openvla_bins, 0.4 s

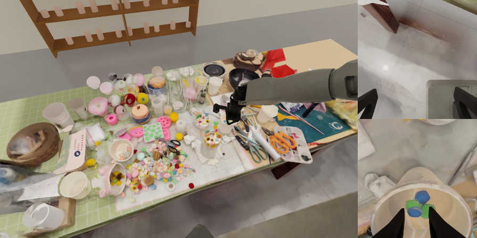R 271 11 958, -7 58 81, 16 -80 58, 28. L -359 579 607, -30 28 91, 76 -51 40, 89. Base. Head -40 54. Camera 861, 2 -60 -80

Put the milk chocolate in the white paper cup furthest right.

127 126 118 126 128 128 83 128 128 128 128 128 128 252 128 128 128 128 128
